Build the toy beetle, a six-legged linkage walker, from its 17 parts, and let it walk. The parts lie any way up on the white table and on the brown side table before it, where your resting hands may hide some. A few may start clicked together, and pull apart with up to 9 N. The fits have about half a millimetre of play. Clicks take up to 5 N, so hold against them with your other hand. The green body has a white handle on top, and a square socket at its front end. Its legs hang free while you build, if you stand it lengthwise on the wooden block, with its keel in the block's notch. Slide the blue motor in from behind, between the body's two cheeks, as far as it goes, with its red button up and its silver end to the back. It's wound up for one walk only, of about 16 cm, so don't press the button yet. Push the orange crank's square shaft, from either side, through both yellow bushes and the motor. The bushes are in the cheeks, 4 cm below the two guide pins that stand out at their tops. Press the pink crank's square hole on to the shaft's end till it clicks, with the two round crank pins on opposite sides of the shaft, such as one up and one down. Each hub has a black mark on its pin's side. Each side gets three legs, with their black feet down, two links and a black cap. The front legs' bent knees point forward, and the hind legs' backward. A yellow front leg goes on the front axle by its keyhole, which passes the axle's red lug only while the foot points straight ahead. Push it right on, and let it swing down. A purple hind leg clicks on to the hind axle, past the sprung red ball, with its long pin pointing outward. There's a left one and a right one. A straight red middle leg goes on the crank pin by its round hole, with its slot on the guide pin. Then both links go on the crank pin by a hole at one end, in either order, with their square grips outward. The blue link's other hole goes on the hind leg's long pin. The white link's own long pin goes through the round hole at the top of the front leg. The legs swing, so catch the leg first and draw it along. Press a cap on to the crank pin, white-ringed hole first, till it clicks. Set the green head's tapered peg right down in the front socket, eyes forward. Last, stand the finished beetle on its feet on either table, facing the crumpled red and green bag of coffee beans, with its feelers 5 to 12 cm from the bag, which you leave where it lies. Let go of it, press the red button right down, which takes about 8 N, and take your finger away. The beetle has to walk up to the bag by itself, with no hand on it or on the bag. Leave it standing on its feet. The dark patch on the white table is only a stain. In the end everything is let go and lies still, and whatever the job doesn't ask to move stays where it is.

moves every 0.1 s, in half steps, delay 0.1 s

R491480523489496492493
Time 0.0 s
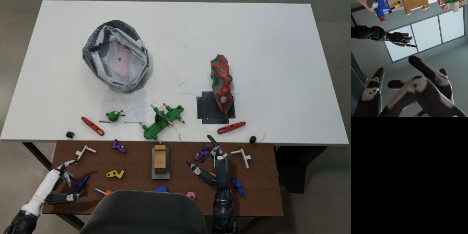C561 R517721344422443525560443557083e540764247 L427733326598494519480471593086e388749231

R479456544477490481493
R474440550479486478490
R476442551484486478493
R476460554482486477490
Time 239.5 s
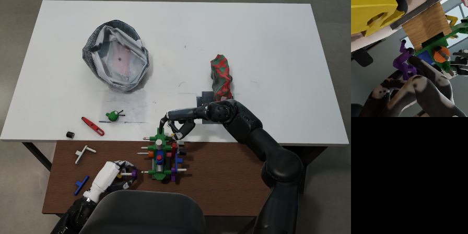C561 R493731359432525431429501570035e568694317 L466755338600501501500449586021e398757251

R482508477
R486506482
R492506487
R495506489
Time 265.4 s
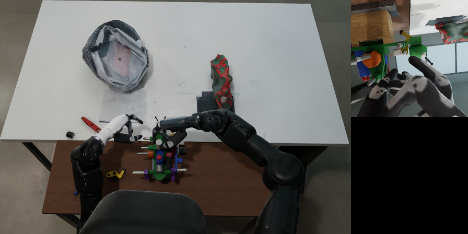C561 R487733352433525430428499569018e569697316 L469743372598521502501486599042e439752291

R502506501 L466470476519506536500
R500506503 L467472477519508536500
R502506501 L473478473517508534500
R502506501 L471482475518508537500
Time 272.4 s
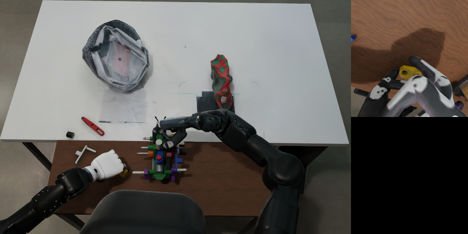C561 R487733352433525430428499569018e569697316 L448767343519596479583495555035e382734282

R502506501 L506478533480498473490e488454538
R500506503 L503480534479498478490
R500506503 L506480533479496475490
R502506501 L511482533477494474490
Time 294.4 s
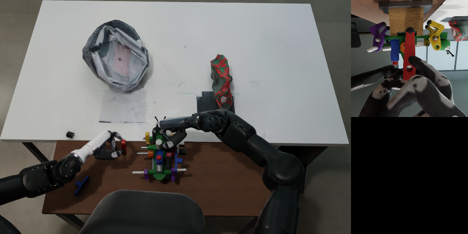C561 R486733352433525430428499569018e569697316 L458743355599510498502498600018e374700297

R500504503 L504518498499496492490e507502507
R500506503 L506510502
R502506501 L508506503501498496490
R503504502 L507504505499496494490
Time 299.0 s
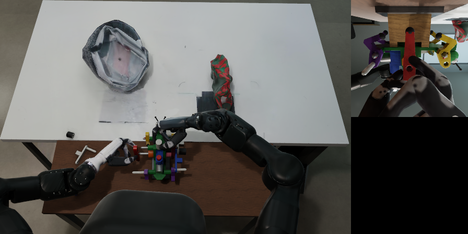C561 R486733352433525430428499569018e569697316 L467750354600501502498500600018e381705302

R503504502 L516500499
R503504502 L517500500
R503504502 L510500500
R502506504 L511500498
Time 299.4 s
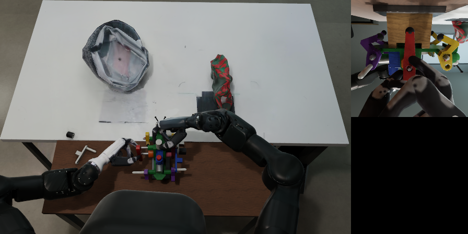C561 R486733352433525430428499569018e569697316 L470750354600501503497501600018e383705304

R500504503 L513500499e512490514
R503504502 L510500500e512488514
R503504502 L506500499
R503506502
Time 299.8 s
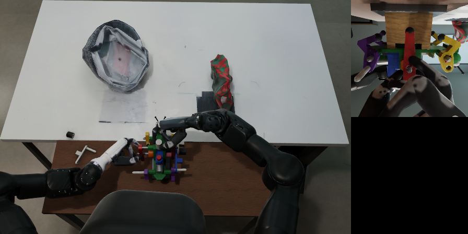C561 R486733352433525430428499569018e569697316 L471750354600502503497501600018e384704306

R502506501
R502504501
R500504503
R500506503
R503506502
R503504502
R503504502 L506500499
R503504502 L513500499
R500504503 L513500499497500500490
R502506501 L516500499
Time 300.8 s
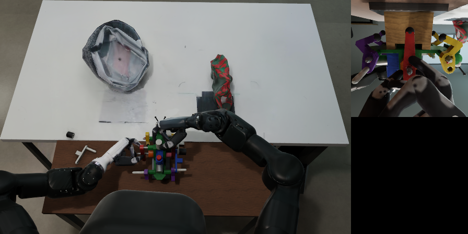C561 R486733352433525430428499569018e569697316 L473750354600502503497501600018e385704306

R502506501 L514498500
R502504504 L514498500
R503504502 L507500500e510490510
R503504502 Le506490509
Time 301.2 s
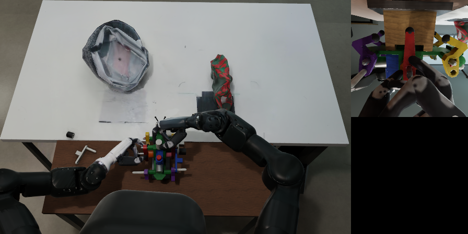C561 R486733352433525430428499569018e569697316 L475750354600502503497502600018e387704308

R502506501
R500504503
R502504504
R503506502
R503504502
R503506502
R500504503
R500504503
R503506502 L501500498500500500514
R503504502 L500500500500500500513
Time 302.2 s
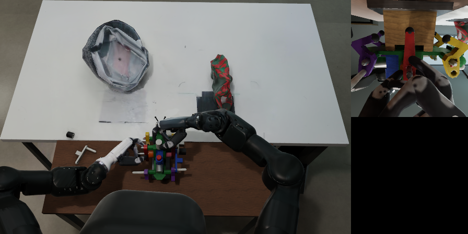C561 R486733352433525430428499569018e569697316 L476750354600502503497502600018e388703309

R503504502 L500500500500500500509
R500506503
R500506503
R503504502
R503504502
R503506502
R500504503
R502504501
R503504502
R502506504
R500506503
R503504502
R503504502
R503506502 L471500499
R500506503 L444500499
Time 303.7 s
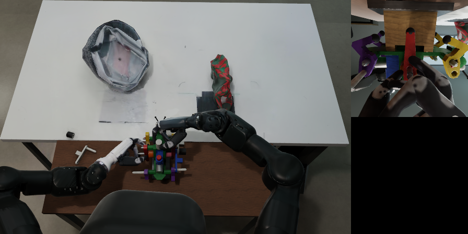C561 R486733352433525430428499569018e569697316 L476750354600502502498502600022e387703308

R502504501 L425508495506508499500
R503504502 L422518489511518495500
R502504504 L418530483513524495500
R502506504 L413538484517524497500
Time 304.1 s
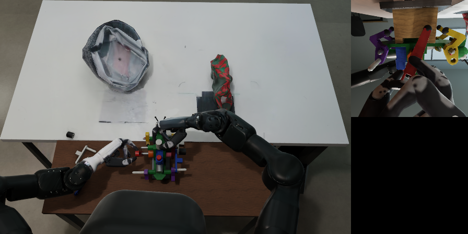C561 R486733352433525430428499569018e569697316 L465749352599497490510495599022e380702302

R503506502 L437532492509512501500e473532456
R503504502 L441532490510512507500e475534455
R503504502 L436526483517520507500
R502504504 L441526490513512507500
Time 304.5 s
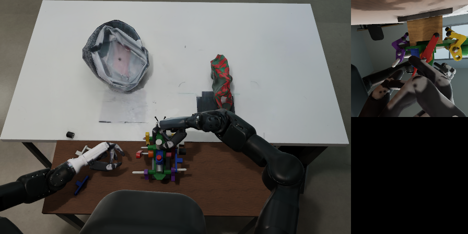C561 R486733352433525430428499569018e569697316 L454753348597500474526484595022e374707293

R500504503 L435526491512508514500
R503506502 L431526483516514519500
R503504502 L441522490511506513500
R503504502 L435526488508500516500
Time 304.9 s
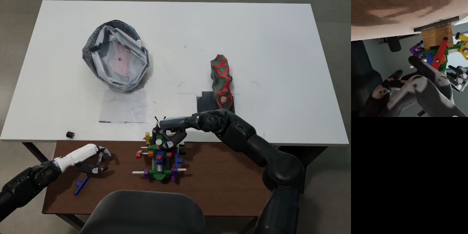C561 R486733352433525430428499569018e569697316 L442756347592515464539476589022e371717282

R500504503 L432528478509504526500
R500504503 L452518485506500516500
R503504502 L455512487504500518500
R503506502 L446520483505502531500e483490476
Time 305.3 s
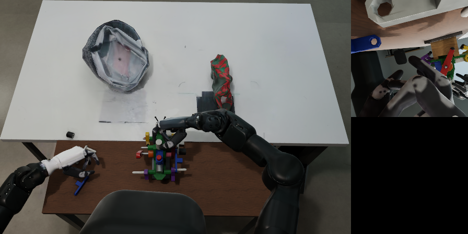C561 R486733352433525430428499569018e569697316 L431760344588530463544477587022e371726272

R503504502 L438520480504502540500e475474477
R500504503 L437514485501496540500
R500506503 L462508488500498524500
R503504502 L469508488498498520500
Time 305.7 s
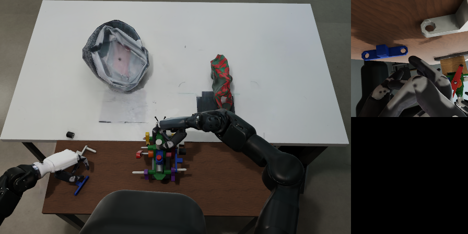C561 R486733352433525430428499569018e569697316 L422764341578551463549487586022e368722269

R503504502 L467512488496496526500
R503506502 L468510487495496524500
R500506503 L477506491497496515500
R500504503 L480508493495496514500
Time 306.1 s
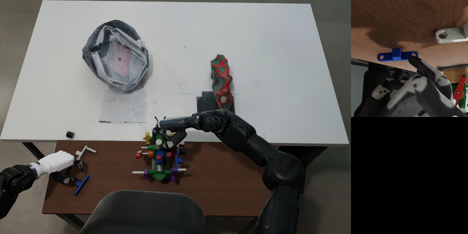C561 R486733352433525430428499569018e569697316 L416765340571561464549494587022e365719267

R503504502 L481510492497498515500
R503504502 L482506494497498515500
R503506502 L483504493496496512500
R500504503 L485506494496496512500
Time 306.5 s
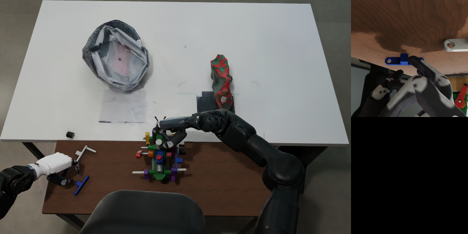C561 R486733352433525430428499569018e569697316 L413766338566566464547501588022e364717267

R500504503 L483506496496498512500
R503506502 L486506495497498510500
R503504502 L491502499500498507500
R503504502 Le496488502
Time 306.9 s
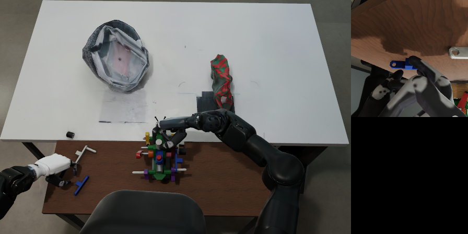C561 R486733352433525430428499569018e569697316 L411767337562570464545505589022e363715266

R500504503 Le498490503
R500504503
R503504502 L500496503
R503504502 L500496503
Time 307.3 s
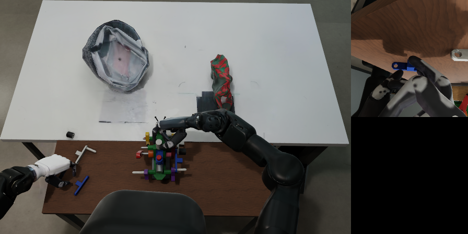C561 R486733352433525430428499569018e569697316 L410768337561570464545506589022e363714267

R503506502
R500504503
R500504503
R503504502
R503504502
R502506504 L509510494
R500504503 L516520492
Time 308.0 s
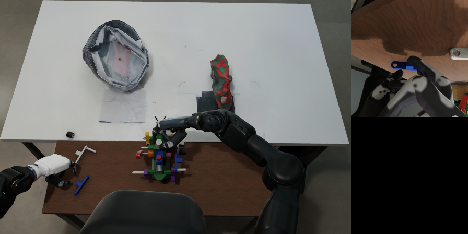C561 R486733352433525430428499569018e569697316 L410767337561571465545506589022e363714267

R503504502 L517522487
R503504502 L515522486
R503504502 L513518489
R502506504 L509516491
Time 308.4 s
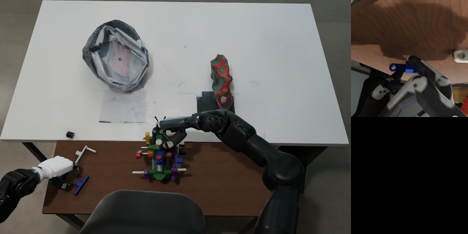C561 R486733352433525430428499569018e569697316 L413770336561571465545506589022e363716266

R500506503 L509516491
R503504502 L509516491
R503504502 L511516491
R503506502 L509510491
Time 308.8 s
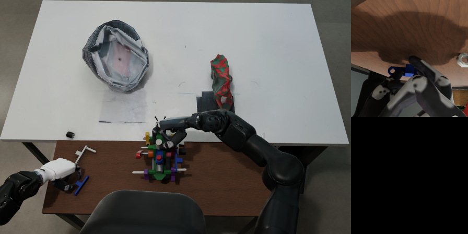C561 R486733352433525430428499569018e569697316 L414772335561571465545506589023e364717266

R502504504 L505506493498500499475
R500504503 L500504497500500500475
R503506502 L498504499500500500490
R503504502 L500504497500500500490
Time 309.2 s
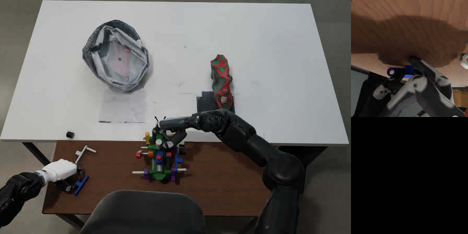C561 R486733352433525430428499569018e569697316 L415773335561571465545506589013e364718265

R503504502 L501504498500500500490
R500504503 L500504497
R502506501
R503506502
R503504502
R502504504
R500504503
R503504502
R503504502
R502506504 L501476498
R500504503 L503450500498502499490
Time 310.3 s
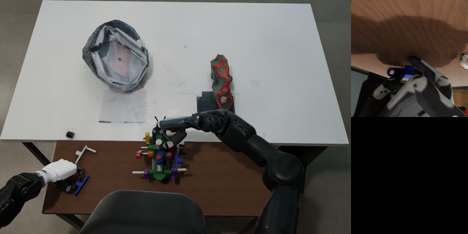C561 R486733352433525430428499569018e569697316 L415773334562571465545505589013e364718265

R503504502 L509442504500506486490
R503504502 L510444517503506475490
R502504504 L516456519501506468490
R502506504 L520460520500506466490
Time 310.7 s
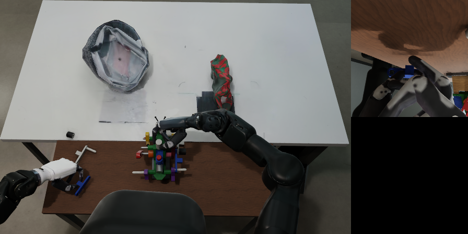C561 R486733352433525430428499569018e569697316 L418765333568561460549502587013e363716266

R503506502 L525462520498506464490
R503504502 L530464519496506465490
R503504502 L536464521490506466490
R502504501 L541462522487506466490
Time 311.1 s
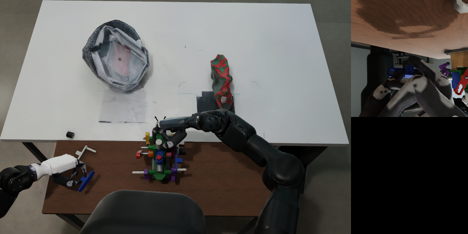C561 R486733352433525430428499569018e569697316 L424759335579541454553494585013e366719269

R500504503 L550460526481500474490
R502504504 L559462525474496481490e531524539
R503506502 L561464524475492497490e523512536
R503504502 L565462522480486508490
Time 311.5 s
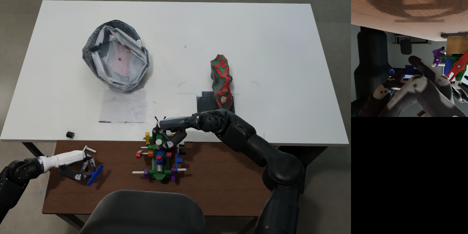C561 R486733352433525430428499569018e569697316 L433755338585520451550502587013e370722275

R502504504 L559466518488484521490
R502506501 L549472518493484527490
R503504502 L541476515499484529490
R502504504 L538476515503484530490
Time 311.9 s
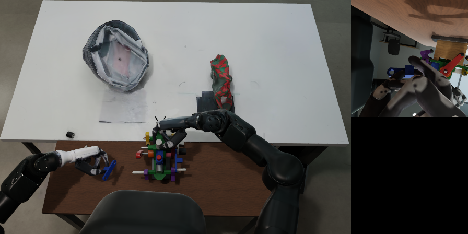C561 R486733352433525430428499569018e569697316 L444752341588527460536519591013e372718283

R502506501 L527482510507484535490
R502504501 L510484520510478544490
R503504502 L504484525514470549490
R500504503 L499486529518466557490
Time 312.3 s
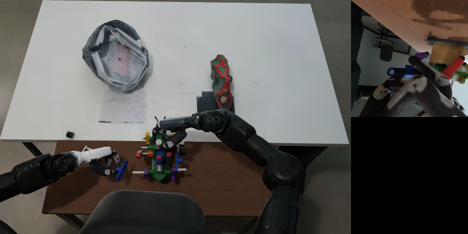C561 R486733352433525430428499569018e569697316 L453752340586536464528524593013e374694297

R500506503 L483484530518470550490e628290596
R503504502 L481482530522472552490
R503504502 L482478532522476548490
R503504502 L505474523520490537490
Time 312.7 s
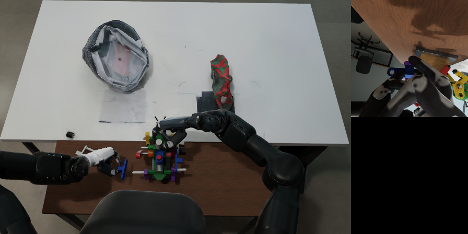C561 R486733352433525430428499569018e569697316 L453754342581557482504524597013e390670312

R500506503 L523480512512498521490e591446531
R502506501 L525490506506500512490e569464520
R503504502 L523492506504500508490
R503504502 L515490506
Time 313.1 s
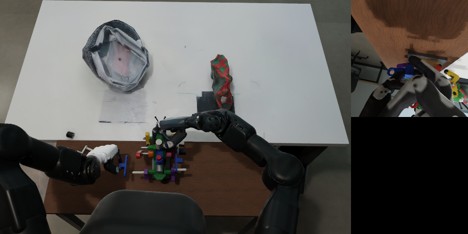C561 R486733352433525430428499569018e569697316 L455752343572569489497518598013e407659318

R500504503 L508490506
R500506503 L502492504e519484501
R503504502 L501494506e517486500
R503504502 L504492505
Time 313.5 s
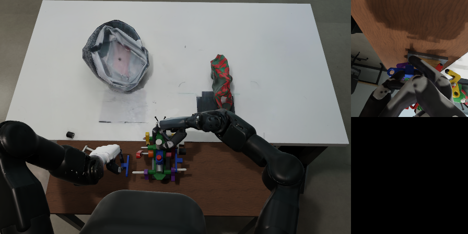C561 R486733352433525430428499569018e569697316 L456752343570570489497518598013e410658319

R502504504 L504494505
R500504503 L500496503
R503506502
R503504502
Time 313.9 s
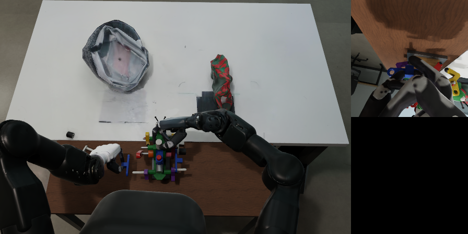C561 R486733352433525430428499569018e569697316 L456752344571570490498517599013e411657319

R503504502
R502506501
R502506501
R500506503
R500504503 L504496501
R503504502 L507494500500498500490
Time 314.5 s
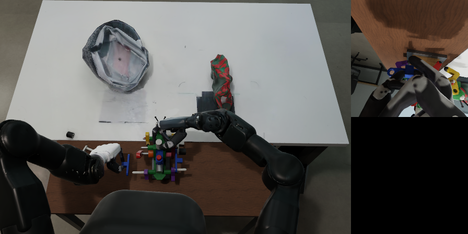C561 R486733352433525430428499569018e569697316 L456751344571570490497517599013e412656319

R503504502 L512494501e535482503
R503506502 L512496501e539480504
R503504502 L506496502
R500504503
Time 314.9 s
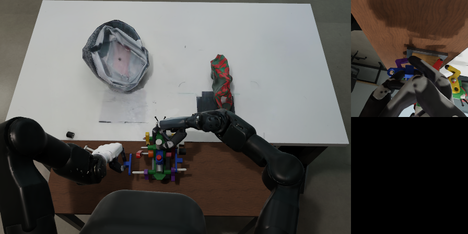C561 R486733352433525430428499569018e569697316 L458750344571570491497517599013e416654320

R502506501
R503504502
R502504504
R502504501
R503506502
R502504504
R502504501 L504502498
R503506502 L507502500
R502504504 L510502500
R500504503 L513502499
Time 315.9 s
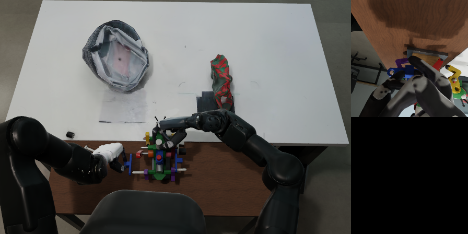C561 R486733352433525430428499569018e569697316 L459751344571570490496517598013e418653320

R503504502 L512504501e524498505
R503504502 L509506501e523500506
R502504504 L509502501
R502504504
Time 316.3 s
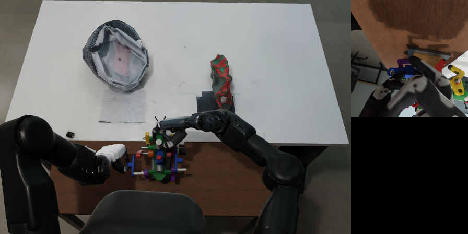C561 R486733352433525430428499569018e569697316 L461751343571570490497518598013e420653321

R503504502
R503504502
R502506504
R500506503
R503504502
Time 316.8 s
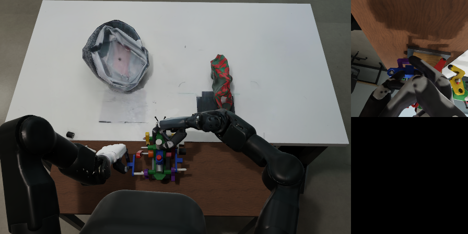C561 R486733352433525430428499569018e569697316 L461751344571570490497517598013e421653321

R503504502
R503504502
R500504503 L498500506
R500504503 L499500509497500500490
R502504504 L500500510494500501490
R503504502 L499498512
